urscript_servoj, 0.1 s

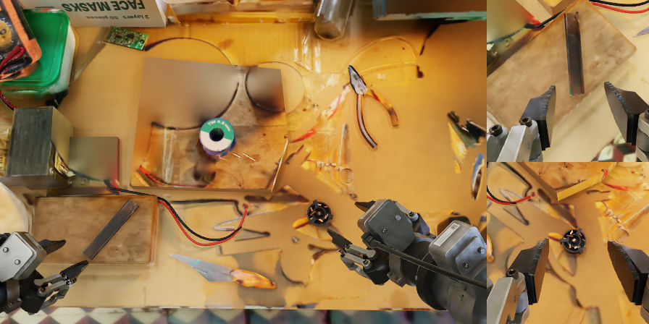R joints -9 25 -55 116 71 -29 10, 451 -102 113, 46 45 -77, 71 -71 1, 52. L joints 128 16 -54 -113 -78 15 -1, 407 273 85, 39 -32 -86, -63 -78 0, 41. Camera 320 -16 845, 28 6 -96, 1 -100 -6
servoj([-0.1522, 0.4354, -0.9596, 2.0161, 1.2389, -0.5121, 0.1820]) # right
rq_move(122) # right
servoj([2.2332, 0.2856, -0.9344, -1.9767, -1.3645, 0.2581, -0.0132]) # left
rq_move(151) # left

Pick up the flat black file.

rq_move(121) # right
servoj([2.3183, 0.3435, -0.9498, -1.9363, -1.3838, 0.1851, -0.0364]) # left
rq_move(166) # left
